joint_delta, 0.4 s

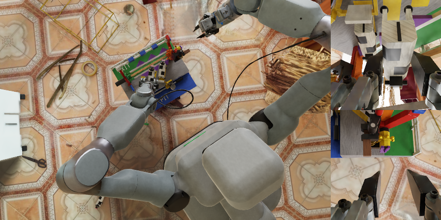R joints 93 45 -143 99 69 4 -49, 479 -255 542, 21 45 -87, 98 -5 21, 32. L joints 109 65 -64 -122 44 -10 20, 447 26 443, 40 -33 -86, 65 76 2, 30. Camera 223 91 1533, 4 -3 -100, -56 -83 0

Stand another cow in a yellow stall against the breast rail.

R500500500500500500500501 L558518513532526521486470
